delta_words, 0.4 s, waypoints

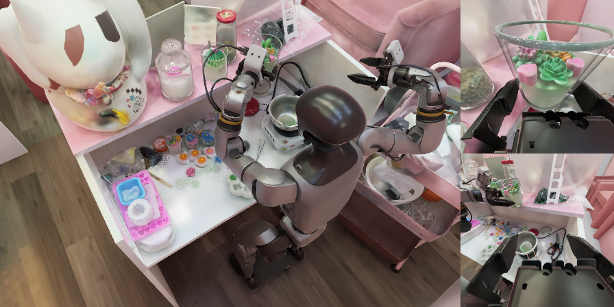R 372 673 718, -78 31 55, 59 5 81, 82. L 104 693 763, 41 23 88, 90 3 -43, 78. Camera 1005, 1 84 54, 100 -1 0

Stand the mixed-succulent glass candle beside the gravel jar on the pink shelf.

R right 0 L left 10 up 7 away 49 tipnear 2 ccw 11 tipright 1 close 41
